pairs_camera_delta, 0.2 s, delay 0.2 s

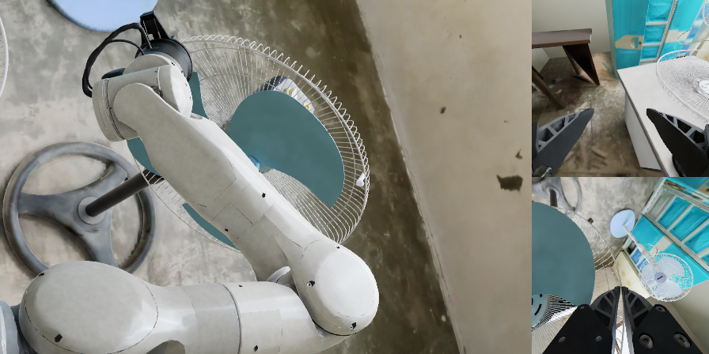R -135 -196 1004, 2 -43 90, -24 -88 -41, 5. L -900 -169 741, -29 -60 74, 82 25 52, 82. Camera 1150, 55 -28 -79

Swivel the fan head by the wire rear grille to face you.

R: position x=+11 y=-42 z=+27 rotation rx=-9.5 ry=+4.2 rz=+12.0 grip=-5
